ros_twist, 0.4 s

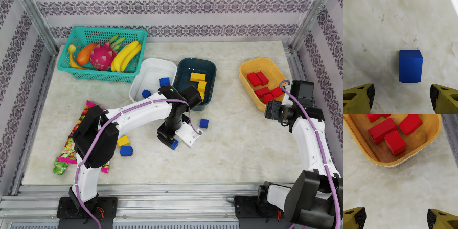R 299 -377 141, 53 -13 -83, -24 -97 0, 59. L 242 2 81, 1 -3 -100, -81 59 -2, 57. Camera -167 2 953, 49 1 -87, 0 -100 -1

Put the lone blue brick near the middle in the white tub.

right_twist: {linear: {x: 0.000, y: 0.000, z: 0.000}, angular: {x: 0.00, y: 0.00, z: 0.00}}
right_gripper: {position: 0.060}
left_twist: {linear: {x: 0.000, y: -0.003, z: 0.002}, angular: {x: -0.01, y: 0.01, z: -0.01}}
left_gripper: {position: 0.058}
